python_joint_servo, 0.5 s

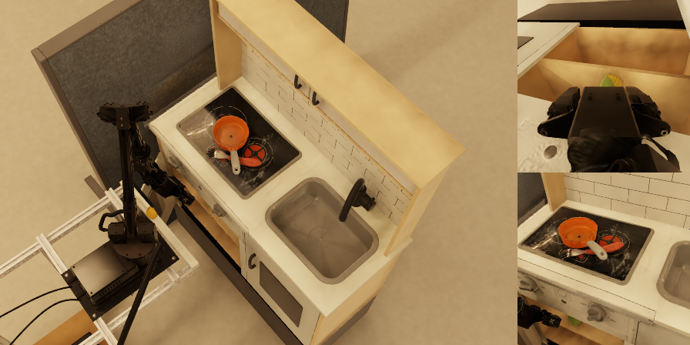R joints 54 48 42 -80 29 -44, 186 116 -146, 35 -35 -87, 8 93 -35, 55. Camera -107 -574 1390, 28 36 -89, 79 -62 0
arm.servo_j([0.935, 0.843, 0.731, -1.401, 0.504, -0.769])
arm.gripper.move(0.055)

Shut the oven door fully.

arm.servo_j([1.195, 0.547, 0.664, -0.789, 0.782, -1.310])
arm.gripper.move(0.056)
